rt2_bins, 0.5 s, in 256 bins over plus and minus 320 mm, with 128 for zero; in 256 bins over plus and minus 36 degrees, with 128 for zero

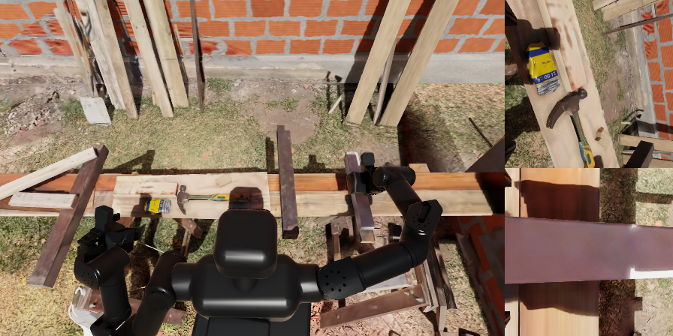R 494 -485 29, 34 1 -94, 2 -100 0, 105. L 257 442 195, 76 -28 -58, -36 -93 -3, 105. Camera -179 -38 1210, 55 3 -83, 2 -100 -2

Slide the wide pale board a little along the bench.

0 128 128 137 128 128 128 0 128 128 128 128 128 128 0
